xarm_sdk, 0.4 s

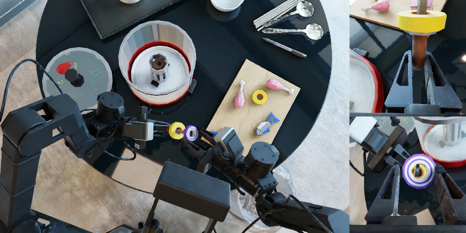R 330 5 187, 33 89 -31, 85 -42 -31, 38. L 332 76 100, 34 -85 -39, -94 -28 -21, 15. Camera 239 19 960, 15 6 -99, 34 -94 0
right.set_servo_cartesian([330.2, 4.6, 187.5, -134.4, -64.2, 21.4])
right.set_gripper_position(321)
left.set_servo_cartesian([331.6, 76.0, 99.7, -152.1, -63.5, -98.8])
left.set_gripper_position(125)

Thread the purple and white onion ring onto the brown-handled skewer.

right.set_servo_cartesian([332.2, 10.5, 176.9, -140.6, -69.3, 34.9])
right.set_gripper_position(272)
left.set_servo_cartesian([333.2, 76.4, 102.7, -150.4, -63.4, -100.1])
left.set_gripper_position(0)
